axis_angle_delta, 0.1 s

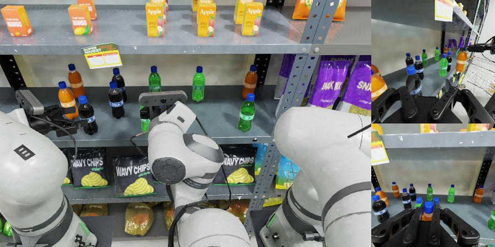R 364 47 200, 98 6 -18, 6 -100 0, 27. L 371 317 143, 62 -75 -25, -77 -64 0, 87. Camera -328 13 690, 76 -5 -64, -5 -100 2

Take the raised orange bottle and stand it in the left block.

right position: -0.4 2.6 0.4; rotation: 0.27 -0.19 0.95 1.2; gripper: 0.0
left position: -1.3 -2.4 -0.6; rotation: 0.19 0.19 -0.96 8.3; gripper: 8.8
